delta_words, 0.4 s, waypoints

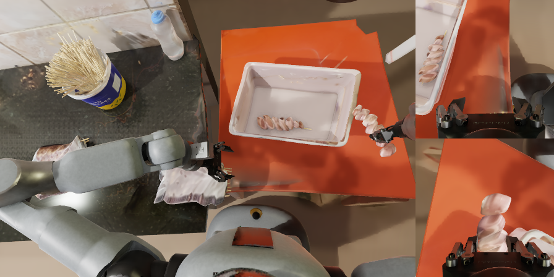R 376 880 231, -6 98 18, -93 1 -37, 44. L -71 881 152, 50 86 2, 1 2 -100, 78. Camera 973, -17 95 26, 98 17 0

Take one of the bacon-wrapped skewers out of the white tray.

R right 50 down 40 near 40 cw 8 tipleft 1 close 11 L right 40 down 10 away 80 tipaway 1 cw 3 tipleft 4 close 8
